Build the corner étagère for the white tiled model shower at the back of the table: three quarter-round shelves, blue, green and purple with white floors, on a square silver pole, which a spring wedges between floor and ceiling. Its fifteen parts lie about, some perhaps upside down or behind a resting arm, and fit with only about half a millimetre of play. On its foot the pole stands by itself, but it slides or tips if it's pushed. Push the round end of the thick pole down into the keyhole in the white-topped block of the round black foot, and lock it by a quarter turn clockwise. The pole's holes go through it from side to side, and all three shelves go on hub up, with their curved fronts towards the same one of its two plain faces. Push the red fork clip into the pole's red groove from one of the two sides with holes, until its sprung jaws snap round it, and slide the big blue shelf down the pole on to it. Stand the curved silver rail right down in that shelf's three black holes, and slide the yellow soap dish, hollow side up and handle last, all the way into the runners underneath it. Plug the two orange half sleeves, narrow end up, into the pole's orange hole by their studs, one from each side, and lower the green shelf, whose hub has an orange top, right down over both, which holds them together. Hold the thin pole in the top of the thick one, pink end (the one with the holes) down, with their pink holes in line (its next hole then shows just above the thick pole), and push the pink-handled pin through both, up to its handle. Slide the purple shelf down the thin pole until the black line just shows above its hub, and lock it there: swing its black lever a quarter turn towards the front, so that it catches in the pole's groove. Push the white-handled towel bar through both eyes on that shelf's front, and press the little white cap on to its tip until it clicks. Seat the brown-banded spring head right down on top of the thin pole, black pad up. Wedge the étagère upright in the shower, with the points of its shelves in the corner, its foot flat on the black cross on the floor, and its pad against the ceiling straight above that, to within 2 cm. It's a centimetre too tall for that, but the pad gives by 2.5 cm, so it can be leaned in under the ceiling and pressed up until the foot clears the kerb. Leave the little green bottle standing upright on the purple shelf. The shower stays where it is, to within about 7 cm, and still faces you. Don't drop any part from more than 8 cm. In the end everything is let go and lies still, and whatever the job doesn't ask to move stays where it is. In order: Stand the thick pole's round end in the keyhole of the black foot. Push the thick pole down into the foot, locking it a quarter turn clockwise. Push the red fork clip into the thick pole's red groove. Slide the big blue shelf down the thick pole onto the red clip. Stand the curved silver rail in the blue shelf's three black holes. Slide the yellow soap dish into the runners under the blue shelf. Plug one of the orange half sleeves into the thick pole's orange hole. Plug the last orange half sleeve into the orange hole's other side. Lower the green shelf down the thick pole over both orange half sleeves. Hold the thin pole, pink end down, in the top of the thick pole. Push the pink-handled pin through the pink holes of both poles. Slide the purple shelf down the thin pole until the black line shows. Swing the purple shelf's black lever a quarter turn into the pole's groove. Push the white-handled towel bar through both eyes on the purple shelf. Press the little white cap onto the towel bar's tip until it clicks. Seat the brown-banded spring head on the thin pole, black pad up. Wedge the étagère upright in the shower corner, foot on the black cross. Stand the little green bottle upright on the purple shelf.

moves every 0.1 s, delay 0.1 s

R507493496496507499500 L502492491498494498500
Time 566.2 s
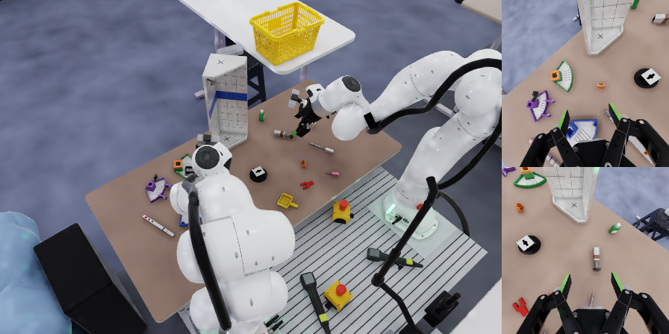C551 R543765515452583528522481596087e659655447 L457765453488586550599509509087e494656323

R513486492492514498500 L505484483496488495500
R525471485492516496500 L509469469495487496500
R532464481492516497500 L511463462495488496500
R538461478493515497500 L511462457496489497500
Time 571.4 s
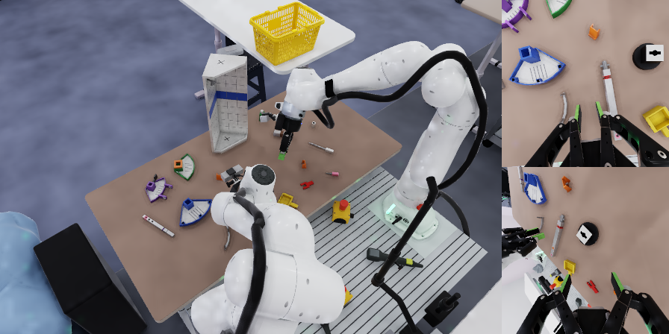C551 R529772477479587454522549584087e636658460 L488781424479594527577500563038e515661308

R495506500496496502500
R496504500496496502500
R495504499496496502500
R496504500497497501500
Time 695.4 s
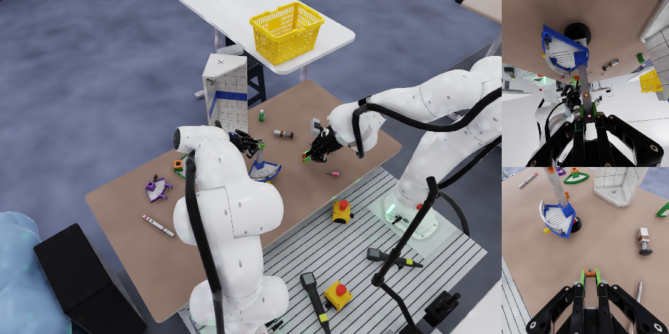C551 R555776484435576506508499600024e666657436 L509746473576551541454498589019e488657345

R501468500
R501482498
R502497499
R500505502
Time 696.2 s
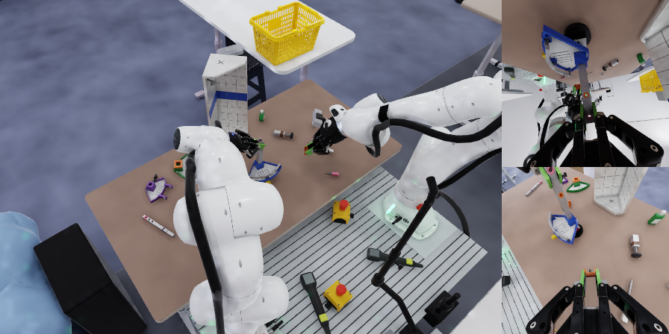C551 R555768484436576505508500600024e676659432 L509746473576551541454498589019e488657345

R474489487498490501490e489494513
R451479479497482502490e477489527
R437473479497477502490e464486538
R436474487499475501490e457489540
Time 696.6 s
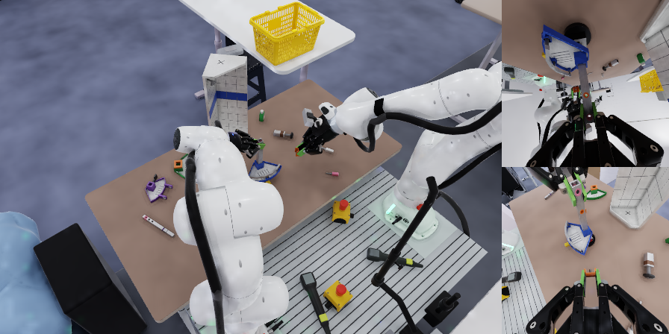C551 R538760476435575488484502599024e669657439 L509746473576551541454498589019e488657345

R442478496501476500490e457493536
R452486503503480499490e459497530
R465493507504485499490e466500521
R480497506503491499490e479501512
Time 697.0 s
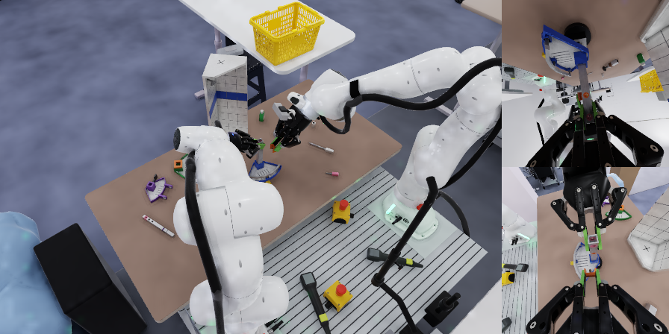C551 R518753476441576472455499589024e654655451 L509746473576551541454498589019e488657345

R494499502501496499490e493501504
hold
hold
hold
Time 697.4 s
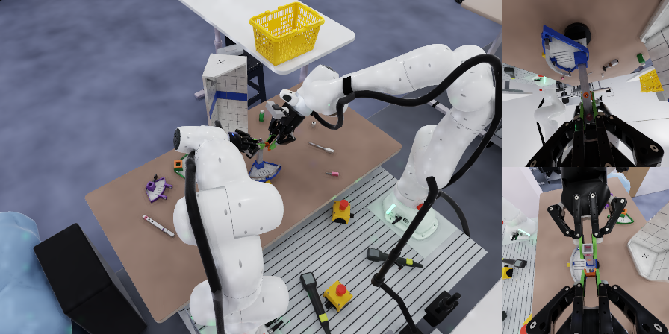C551 R516753477443576470452498588024e650655453 L509746473576551541454498589019e488657345

hold
R498500498
R495500497
R492500497
R491501498
R492501497
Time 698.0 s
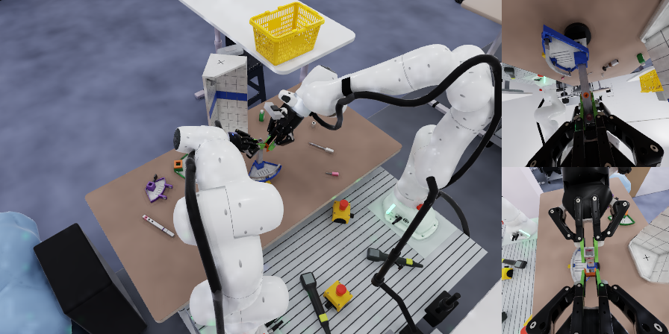C551 R514753476443576470452499588024e649655453 L509746473576551541454498589019e488657345

R495500498
R497500499
hold
hold
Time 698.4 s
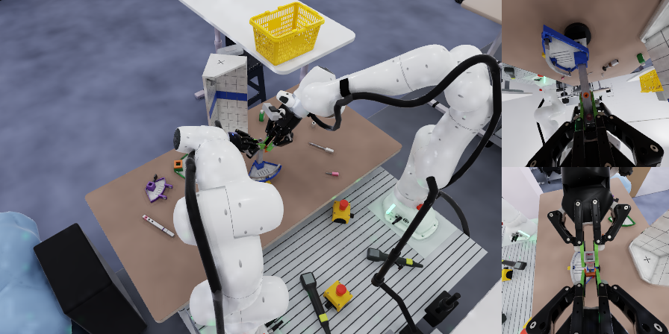C551 R513753475443576470452498588024e648655454 L509746473576551541454498589019e488657345

hold
hold
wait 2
R498500499500501500490
R497500498501502500490
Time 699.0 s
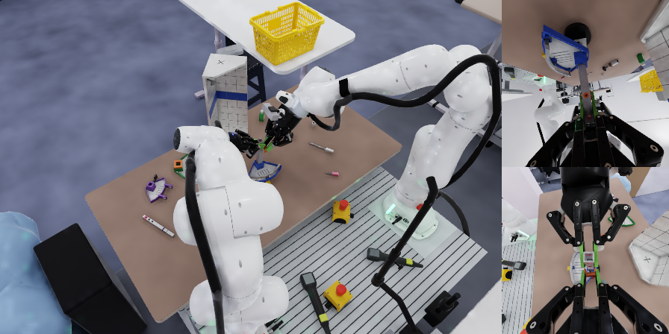C551 R513753475443576470453499588024e648655454 L509746473576551541454498589019e488657345

R496500497
R496501497
R496501499
R496500498
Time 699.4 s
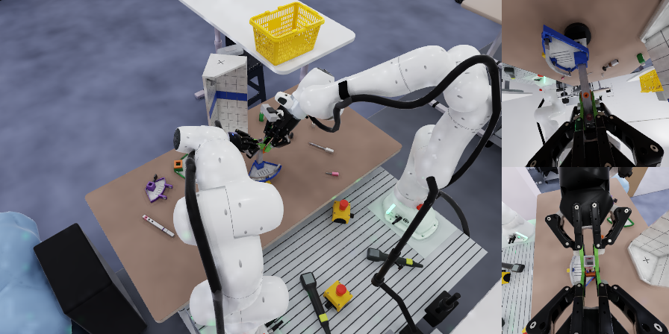C551 R511753474442577472454498589024e647655454 L509746473576551541454498589019e488657345

R497500498
hold
hold
hold
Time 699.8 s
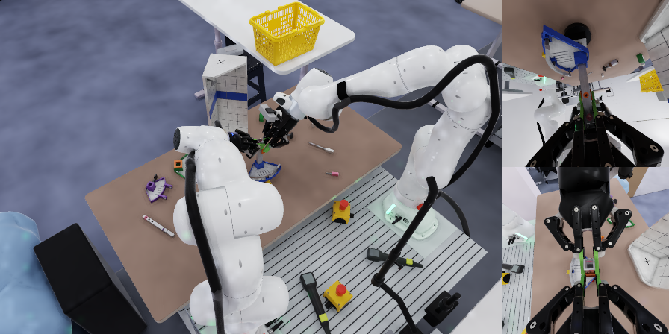C551 R510753474442577472454498589024e646655454 L509746473576551541454498589019e488657345

hold
R498500499
R496500498501500499490
R497500498
R498500498
R498500498
R498500498
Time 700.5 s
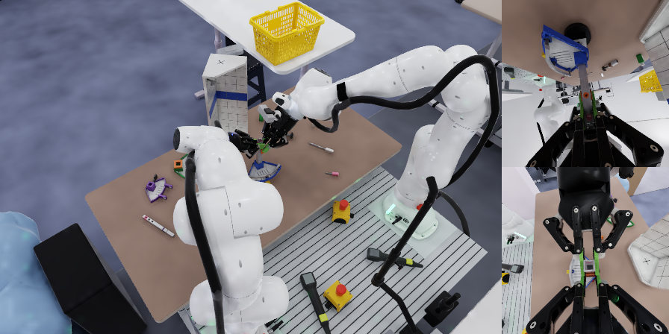C551 R510753474443577473454497589024e646656454 L509746474576551541454497589019e488657345

R498500498
R498500498
R498500498
R498500498
R498500498
R498500498
R498500498
R498500498
R498500498
R499500499
R500500500
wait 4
R500500500500500500516
R500500500500500500516
R500500500500500500516
R500500500500500500510
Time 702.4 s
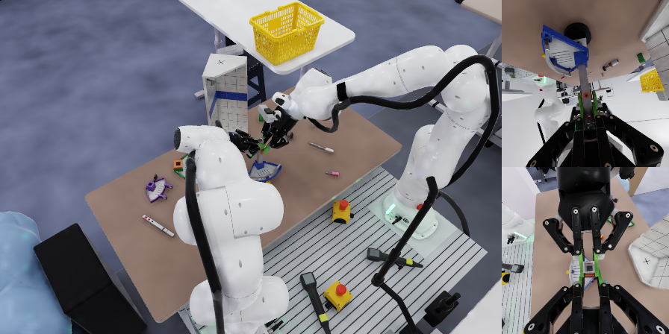C551 R510753473443577473454497589039e646656454 L510746473576551541454497589019e488657345

L496500500
L497500500
L497500500
L498500500
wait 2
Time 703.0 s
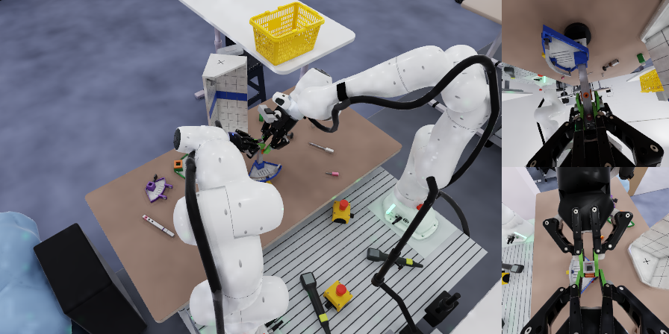C551 R510753473443577473454497589040e647655453 L509746473576551541454497589019e488657345

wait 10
R506493502
R511485505
R516480507
R516482506
R513482505497500506500
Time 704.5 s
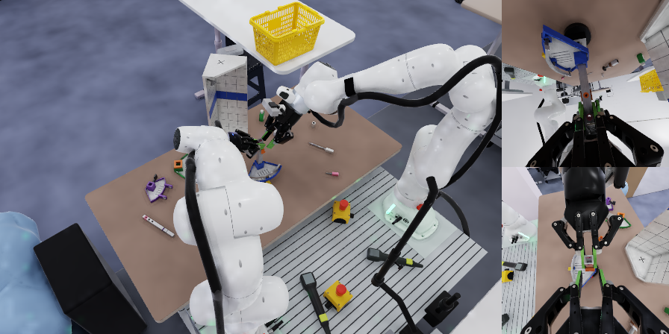C551 R514746476443577472454497589040e653655452 L509746473576551541454497589019e488657345

R510479504493500514500
R511479504490499518500
R510483503491499517500
R507492503491499517500
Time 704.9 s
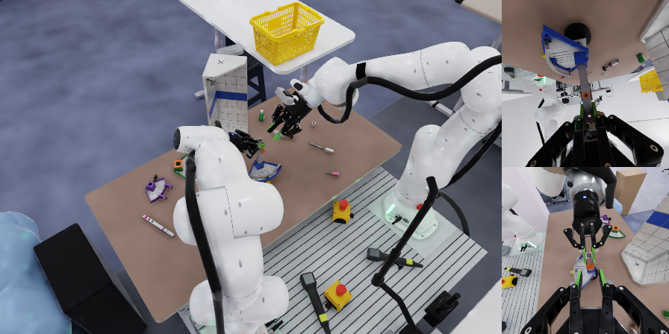C551 R518737478428559464454497589040e661655453 L509746473576551541454498589019e488657345

R507502503491500517500
R507520503491500517500
R505529502492499517500
R501536501492499515500
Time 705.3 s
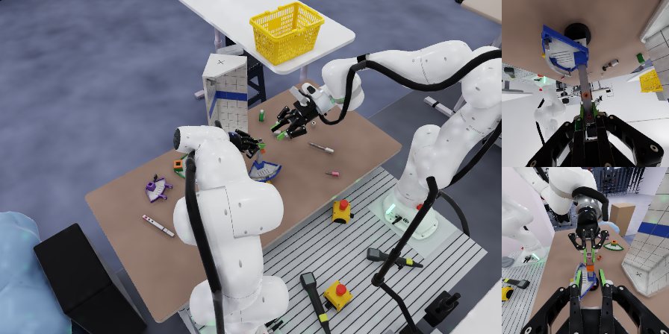C551 R521743479416534458454497589040e659655456 L509746473576551541454498589019e488657345

R499535502493500513500
R499530501495500511500
R498525499495500510500
R497519499495499510500
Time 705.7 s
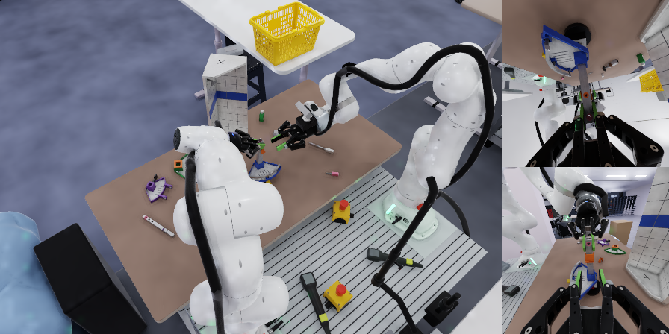C551 R521757479412513455454498589040e642657462 L509746473576551541454498589019e488657345

R496517498496499509500
R497514499496500506500
R498508499498500504500
R496502498
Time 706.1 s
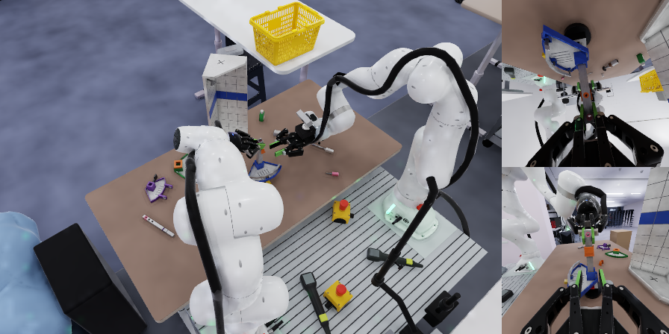C551 R520762479411504454454497589040e632660465 L509746473576551541454498589019e488657345

R494500497499500501500
R493501496499500501500
R493503495499500501500
R493502496499500501500
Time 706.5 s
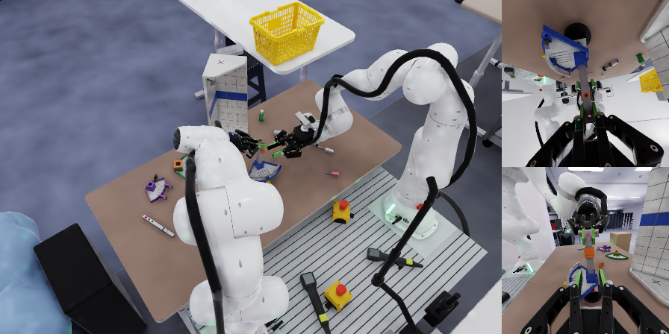C551 R517762478411502455454497589040e629661465 L509746473576551541454498589019e488657345

R493501496499499501500
R496501497
hold
hold
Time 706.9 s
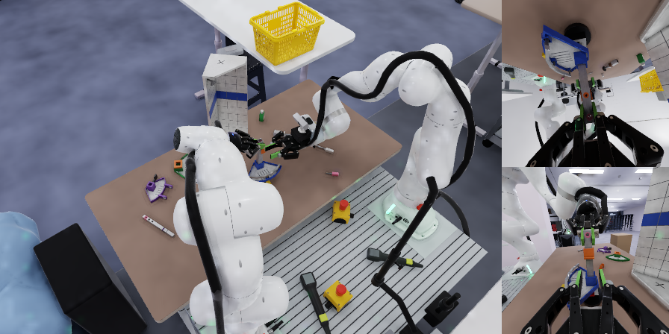C551 R515763477411501454454498589040e627662465 L509746473576551541454498589019e488657345

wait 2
R496500496
R491500494
R487500494
R488501495
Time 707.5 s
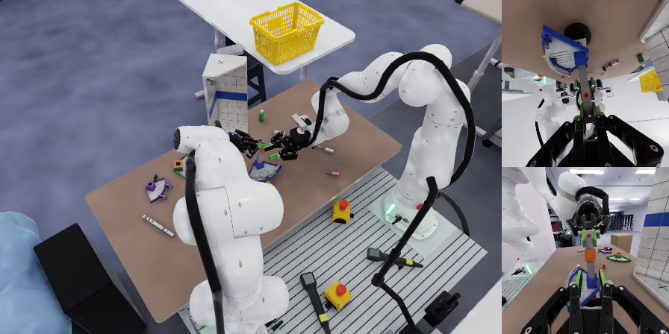C551 R512762475411501454454498589040e626662465 L509746473576551541454498589019e488657345

R491502497
R495502499
R495501499
R494501498
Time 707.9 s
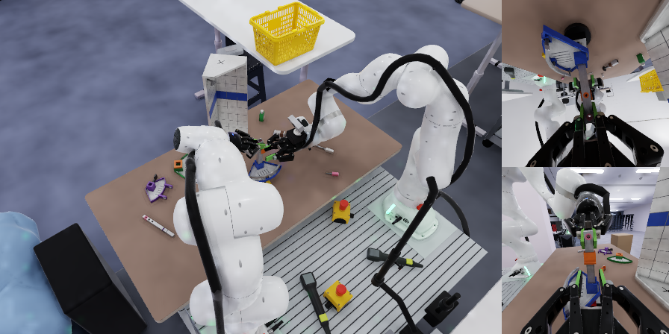C551 R510762474411501454454498589040e625662464 L509746473576551541454498589019e488657345

R492501496
R492502496
R495501499500500500460
R498501500500500500460
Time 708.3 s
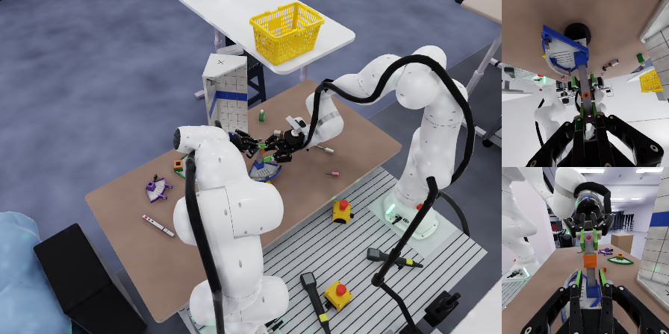C551 R508762472411501454454498589037e624663464 L509746473576551541454498589019e488657345

R499501501500500500462
R499501501500500500472
R499501500500500500481
R499501500500500500481
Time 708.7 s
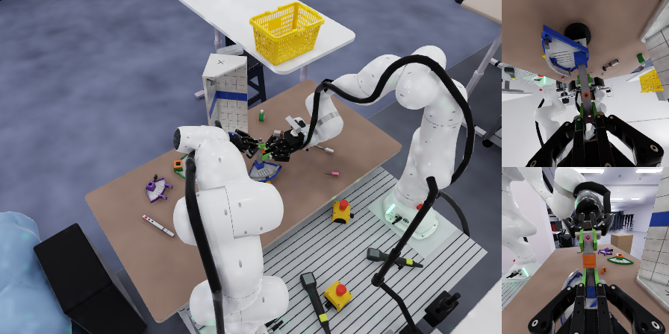C551 R508762472411500454454498589018e623663464 L509746473576551541454498589019e488657345

R499501500500500500481
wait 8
L500500500500500500519
L500500500500500500519
L500500500500500500519
L500500500500500500510
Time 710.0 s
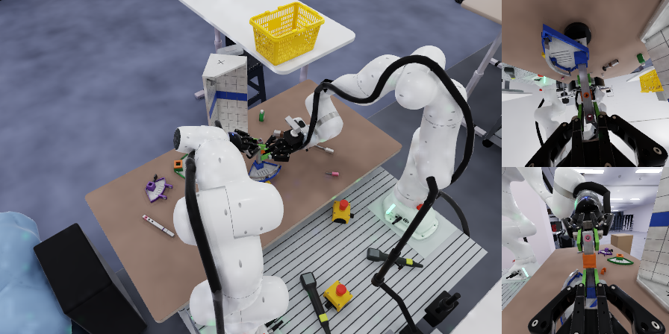C551 R507762472411500454454498589018e623663464 L509746473576551541454498589037e488657345

hold
hold
L492495496
L485490492
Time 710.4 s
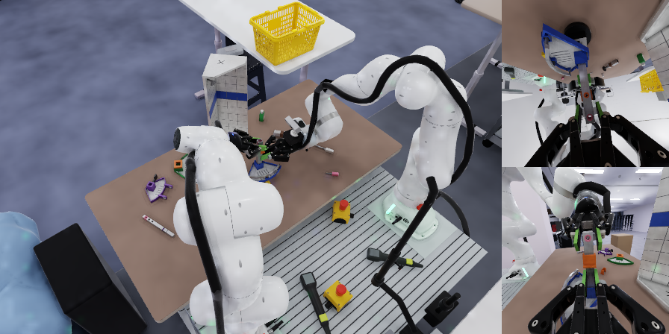C551 R507762472411500454454498589018e623663464 L508744473576551541453497588037e488657343

L481487488
L483489488
L480490489495495503507
L475489488491490505507
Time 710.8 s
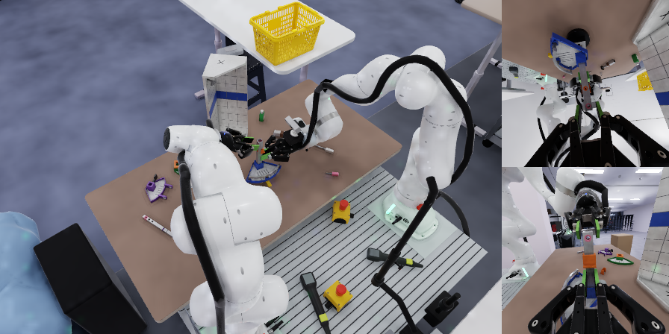C551 R507762472411500454454498589018e623663464 L500741469574552542451500587040e488656338

L474491487490487507505
L475498488490487506500
L475508491490487506500
L475510492491487506500
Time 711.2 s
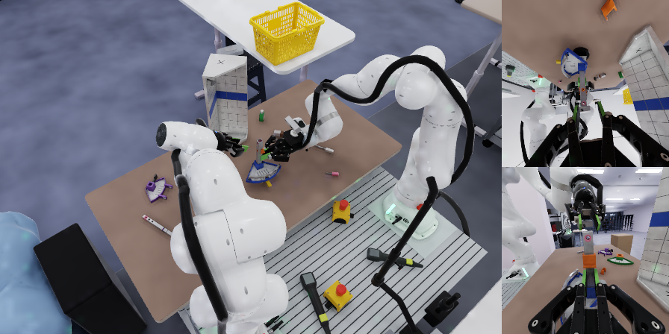C551 R507762472411500454454498589018e623663464 L489739465560565547434507575045e489655330

L476515493492486506500
L477519493492486506500
L478525494492486506500
L479528496493486506500
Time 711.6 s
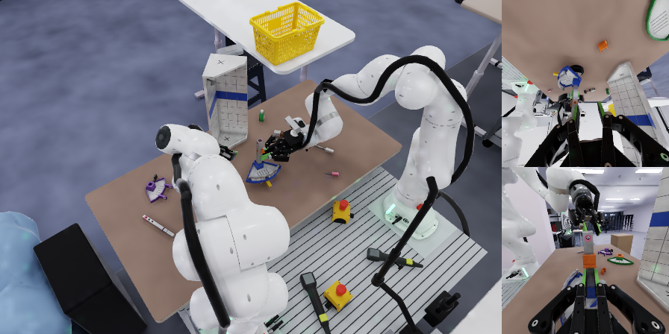C551 R507762472411500454454498589018e623663464 L479746462544575550419509558045e491655328

L488519498496492504500
L489520499496492504500
L484525500495489504500
L487526498496491504500
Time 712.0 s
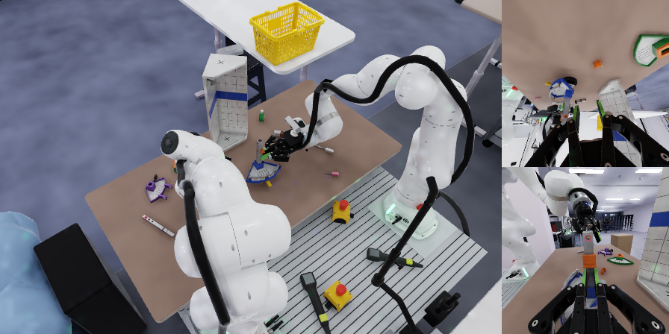C551 R507762472411500454454498589018e623663464 L472756461532581550411507545045e491655330

L491526500497491503500
L488526502497488504500
L490528501497490504500
L494524503498491504500
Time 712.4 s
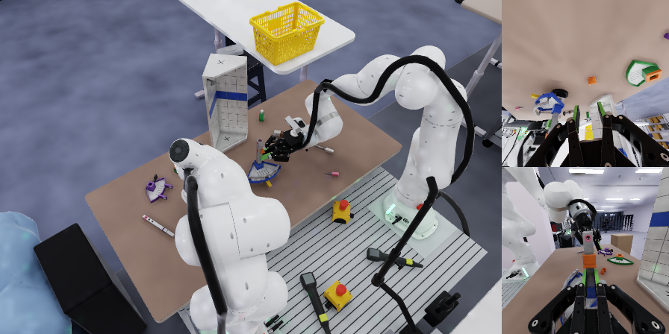C551 R507762472411500454454498589018e623663464 L468768461520584550405504531045e491656335

L495518503499491503500
L497520502498492503500
L498517503498494502500
L497509503499496501500
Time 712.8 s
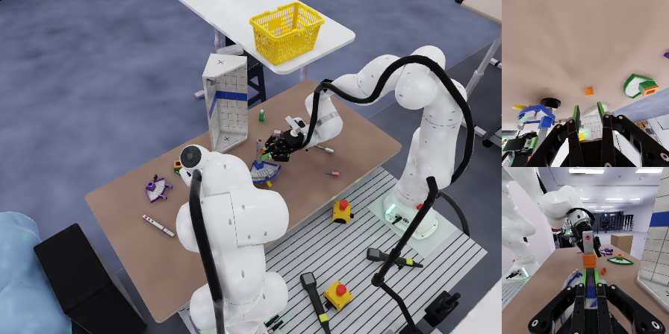C551 R507762472411500454454498589018e623663464 L467775462511586550402501519045e490656341

L499507503
L500507503500499501500
L500509504500498501500
L500508504
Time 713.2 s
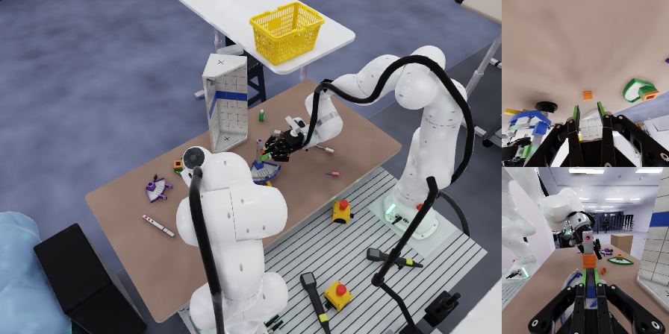C551 R507762472411500454454498589018e623663464 L466778462509587549401500517045e490657344

L500507503500498500500
L499507503
L500506503500499501500
L500502503
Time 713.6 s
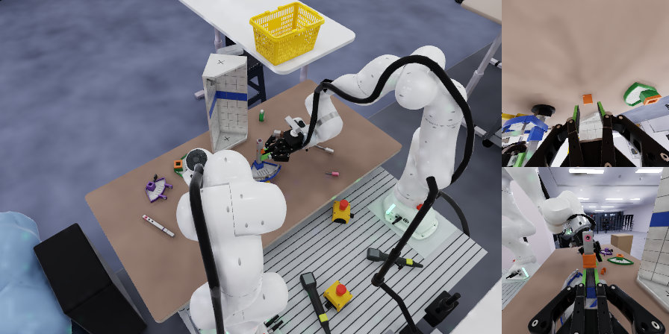C551 R507762472411500454454498589018e623663464 L466781463507587549401500515045e490658346

hold
hold
hold
L501505503
L501510506
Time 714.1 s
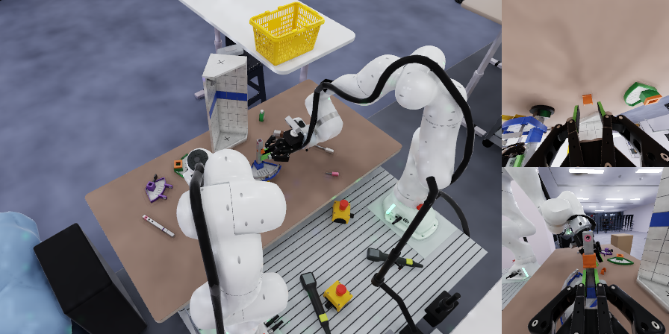C551 R507762472411500454454498589018e623663464 L466781463507587549401500514045e489658348

L501513508
L500511508
L500507505
L500504503
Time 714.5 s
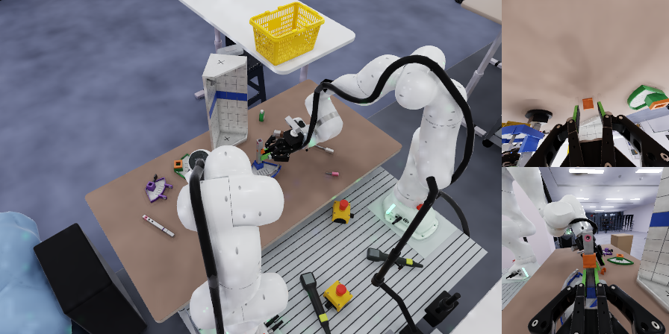C551 R507762472411500454454498589018e623663464 L467786466507587549401500514045e489659353

L501504503
L501505504
L500507505
L500507505
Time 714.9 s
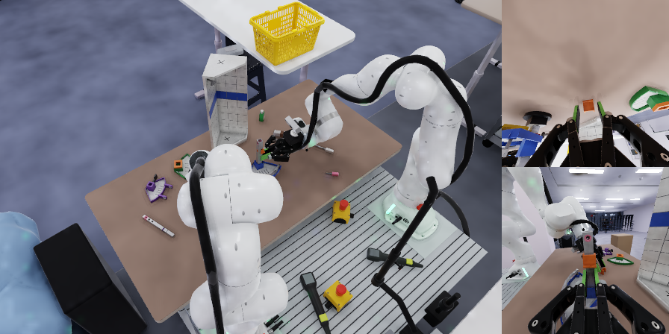C551 R507762472411500454454498589018e623663464 L467788467507587549401500514045e488660355

L500504503500500500460
L500502501500500500460
L500500500500500500460
L500500500500500500469
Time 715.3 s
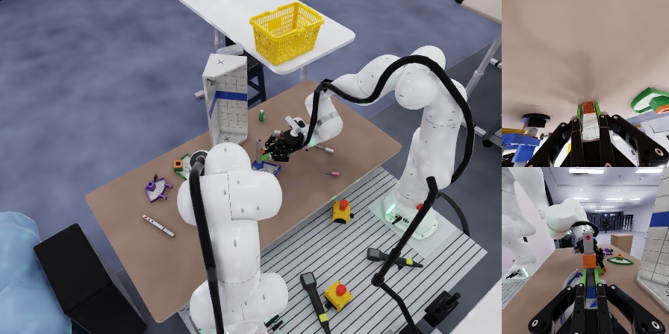C551 R507762472411500454454498589018e623663464 L467789468507587549401500514024e488661356

L500500500500500500476
L500500500500500500476
L500500500500500500476
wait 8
L500487500
L500474500
L503464498498508501490
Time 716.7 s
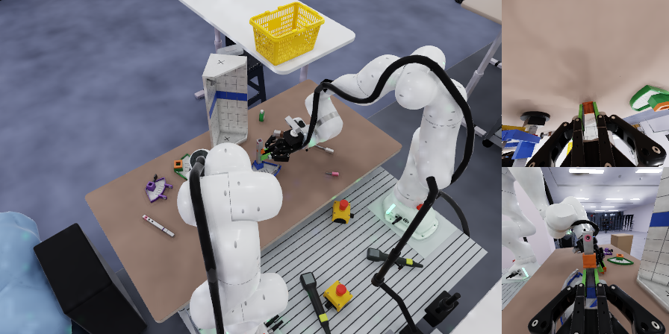C551 R507762472411500454454498589018e623663464 L467783469507586550401500514024e488660353

L505465495497516501490
L508465496497517501490
L512464497498517500490
L517468496498517500490
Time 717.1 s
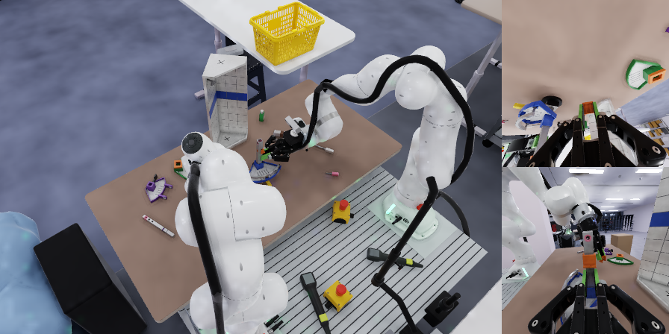C551 R507762472411500454454498589018e623663464 L471768467517588544408498538024e490657341

L517470496498517500490
L518475496499517500490
L521478496500517500490
L522484497500517500490
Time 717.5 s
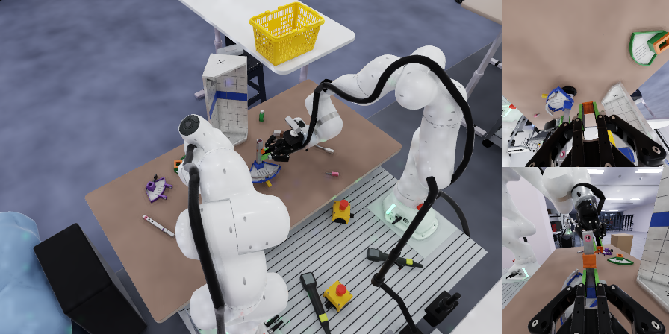C551 R507762472411500454454498589018e623663464 L480756465527589537421499561024e491656336

L523488498500517500490
L523492500501518499490
L524495502502518498490
L522499506502515498490
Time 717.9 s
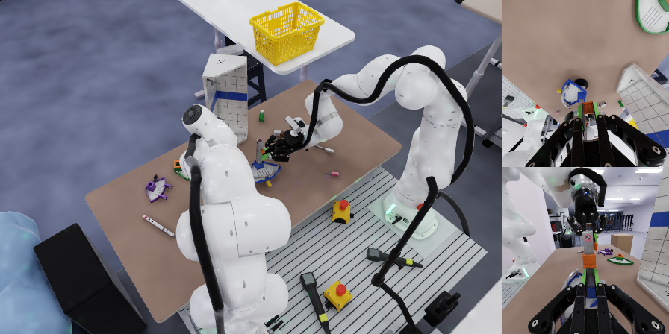C551 R507762472411500454454498589018e623663464 L490752465537588530440498580024e491656336

L519500508501511498490
L515501507501509498490
L511500505501507499490
L509500504501503499490
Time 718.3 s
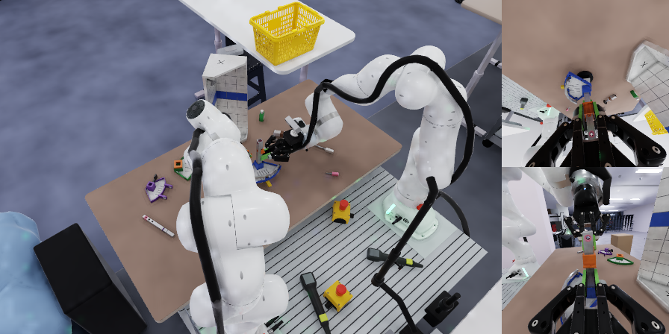C551 R507762472411500454454498589018e623663464 L497753467542587526451498587024e491656339

L508499504
L507500504500501500490
L506501505
L507501505500501500490
